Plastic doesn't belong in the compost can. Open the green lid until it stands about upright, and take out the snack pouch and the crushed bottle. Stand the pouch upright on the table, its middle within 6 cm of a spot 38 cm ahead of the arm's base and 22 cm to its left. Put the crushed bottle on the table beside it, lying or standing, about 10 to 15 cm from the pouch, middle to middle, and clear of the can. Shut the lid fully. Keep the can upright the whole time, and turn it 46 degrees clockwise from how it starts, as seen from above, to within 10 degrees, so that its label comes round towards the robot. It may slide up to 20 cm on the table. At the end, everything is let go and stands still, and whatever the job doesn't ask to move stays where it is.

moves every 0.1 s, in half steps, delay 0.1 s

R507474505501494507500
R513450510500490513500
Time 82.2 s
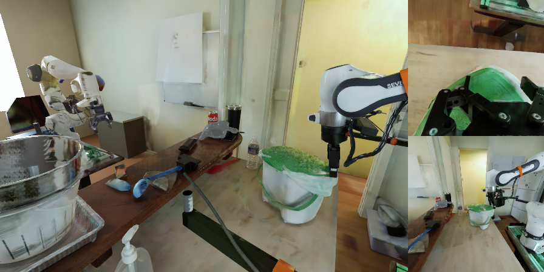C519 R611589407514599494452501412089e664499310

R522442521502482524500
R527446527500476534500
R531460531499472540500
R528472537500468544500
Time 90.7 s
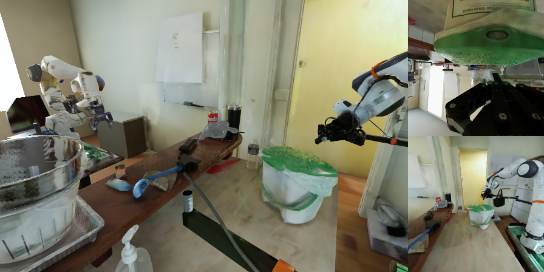C519 R609568440414540467536502407000e647502353

R427390459492500512500
R419396455494498505500
R410402450494498502500
R404406447
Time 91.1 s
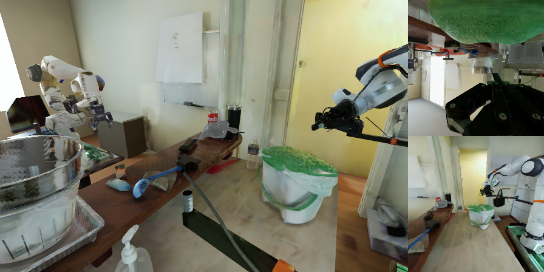C519 R601554437412534466536502407000e648500348

R402418446
R400430448
R408446448
R421460451
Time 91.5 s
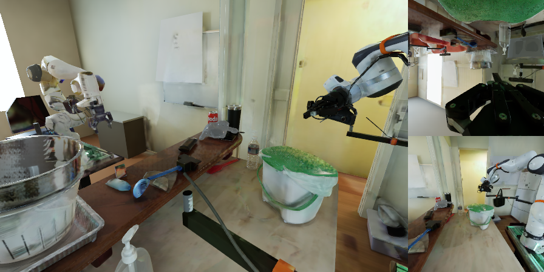C519 R590543433413534465538501407000e647498342

R435472455
R450480464
R456486466
R459488469
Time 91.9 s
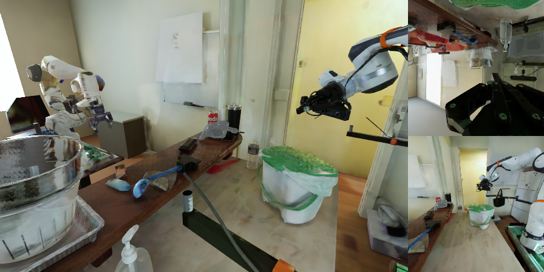C519 R582539430413534465538501407000e647497337

R462490469
R463490471
R463488471
R463488471
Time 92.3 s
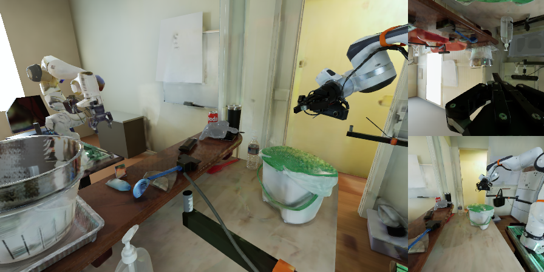C519 R579538429413534465538501407000e647497336

R465488470
R470492473
R476494473
R480496475
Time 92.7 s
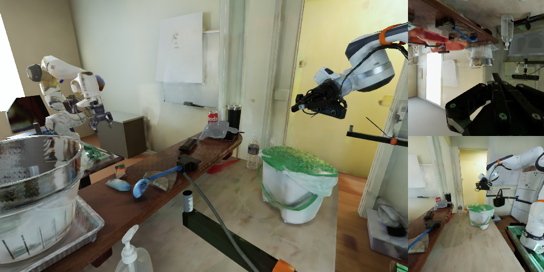C519 R577537428413534465538501407000e647497335

R481496477
R481496477
R481496477
R485496479
R490496485
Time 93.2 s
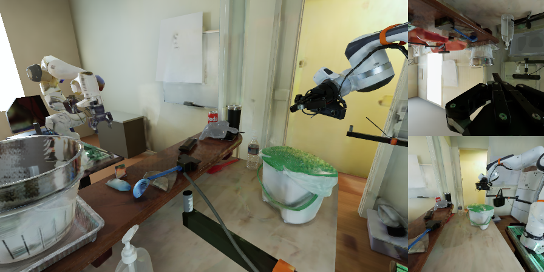C519 R575537426413534465537500407000e648497333

R498498491
hold
R503500503
R502502506
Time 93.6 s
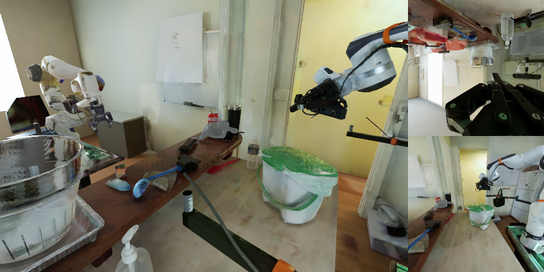C519 R574536424412534466536500407000e648496331

R502500506
R502500506
R501500504
R498500504
R498502504
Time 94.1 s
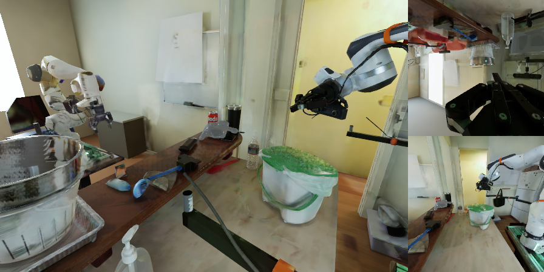C519 R575536424412534466536500407000e648496331

hold
R500500503
R500500503
hold
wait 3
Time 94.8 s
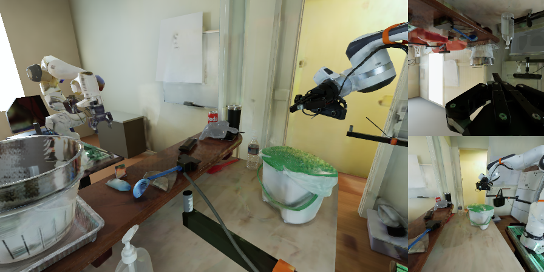C519 R574537425412534466536500407000e648496331

hold
R528502508502498496500
R555506520503498495500
R569516524505498488540
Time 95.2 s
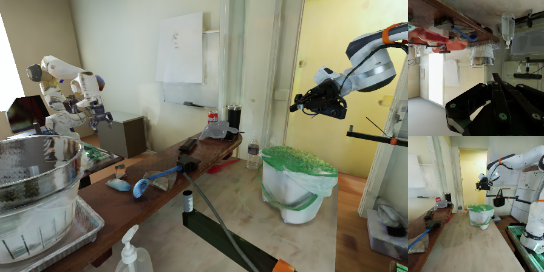C519 R575536426412534466536500407000e648496332

R573530526510498481540
R559542521517498468540
R544550516524498460540
R531554516527498454540
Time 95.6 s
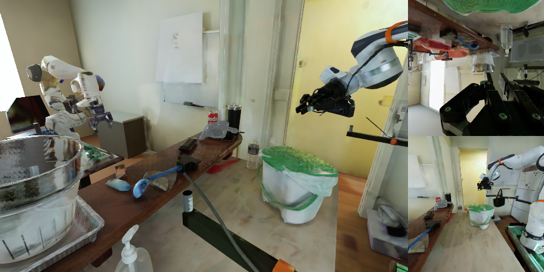C519 R586541430417546469535500406029e648497333

R523554515530500452540
R519554513532500451540
R519554510532502451537
R520552509532504451528
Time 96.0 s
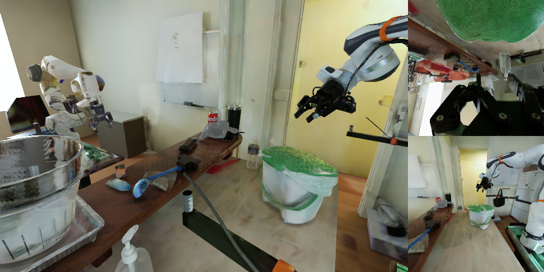C519 R588548433428565475536504407059e648496332

R524552507530506452519
R524556504530506452511
R524556501530506452500
R526558500530506452500
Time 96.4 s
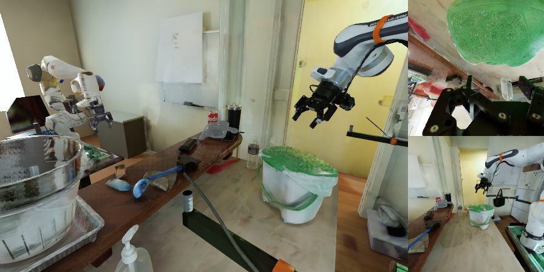C519 R591556437446583486537509408083e647496328

R526556500530506452500
R522540495523504465500
R521536493522504467500
R523534497521504469500
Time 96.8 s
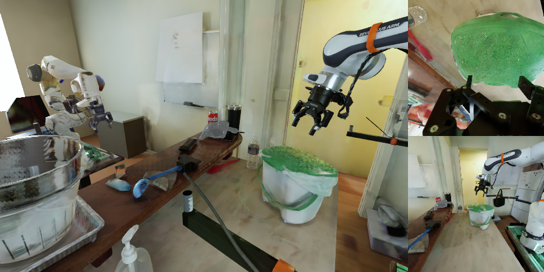C519 R593563439465593497539512409083e647496324

R523534499521506469500
R517526496518504478500
R518522493516504479500
R519520495515504480500
